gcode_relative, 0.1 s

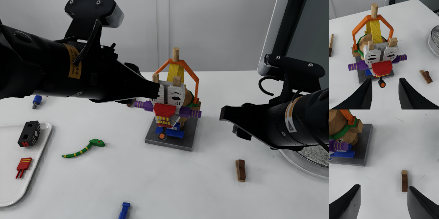R 277 -177 185, 63 8 -77, -14 -96 -22, 50. L 305 30 265, 66 -45 -60, -50 -86 10, 30. Camera -2 -21 470, 76 1 -65, 0 -100 -1

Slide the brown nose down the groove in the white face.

T1 G91 G1 X-1.1 Y1.8 Z9.6 A1.1 B-0.8 C0.2 S49.9
T2 G91 G1 X-0.4 Y-2.5 Z-2.5 A1.3 B-0.6 C-1.1 S29.7
